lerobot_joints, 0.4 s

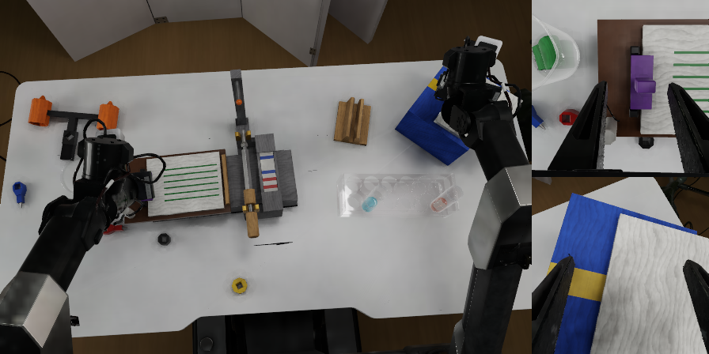R joints 0 140 -125 33 -31 14, 566 -414 150, 60 -51 -61, -51 -84 20, 80. L joints -11 111 -84 35 7 -13, 407 269 139, 50 2 -86, 5 -100 0, 49. Camera 159 29 895, 30 -2 -95, -6 -100 0
{"right_j1.pos": 0.2, "right_j2.pos": 139.9, "right_j3.pos": -125.0, "right_j4.pos": 32.8, "right_j5.pos": -31.4, "right_j6.pos": 13.9, "right_grip.pos": 85, "left_j1.pos": -11.4, "left_j2.pos": 111.4, "left_j3.pos": -84.1, "left_j4.pos": 35.1, "left_j5.pos": 6.7, "left_j6.pos": -12.7, "left_grip.pos": 52}

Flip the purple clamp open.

{"right_j1.pos": 0.2, "right_j2.pos": 139.9, "right_j3.pos": -125.0, "right_j4.pos": 32.8, "right_j5.pos": -31.4, "right_j6.pos": 13.9, "right_grip.pos": 85, "left_j1.pos": -11.4, "left_j2.pos": 111.5, "left_j3.pos": -82.5, "left_j4.pos": 33.1, "left_j5.pos": 6.6, "left_j6.pos": -12.5, "left_grip.pos": 53}
